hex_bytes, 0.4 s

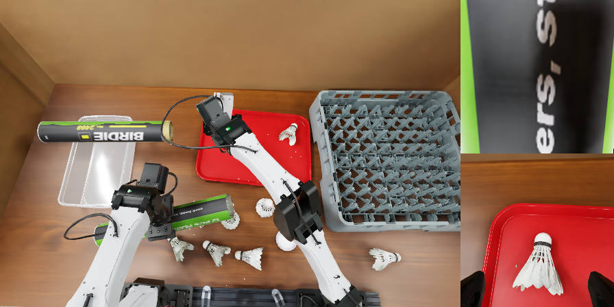R -15 760 463, 0 74 68, 100 2 -3, 73. L -170 768 130, 5 100 -1, -16 2 99, 67. Camera 891, 1 91 41, 100 -1 0

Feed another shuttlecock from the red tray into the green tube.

7817FF8937C37E3811367800800800800800800B83
